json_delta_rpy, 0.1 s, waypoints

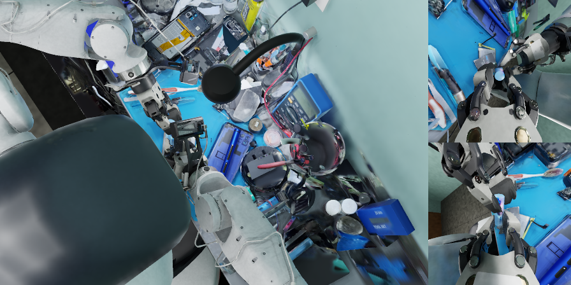R 222 120 61, -2 82 -57, 87 -27 -42, 17. L 240 146 79, -2 -81 -58, -35 -54 77, 20. Camera 190 -96 1269, 9 13 -99, 82 -58 0

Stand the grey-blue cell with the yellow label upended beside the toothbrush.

{"right": {"position": {"x": 0.3, "y": -0.4, "z": -0.7}, "rotation": {"roll": -0.1, "pitch": 0.0, "yaw": -0.1}, "grip": 0.03}, "left": {"position": {"x": 0.1, "y": 0.0, "z": -0.1}, "rotation": {"roll": 0.2, "pitch": 0.4, "yaw": -0.2}, "grip": 0.09}}
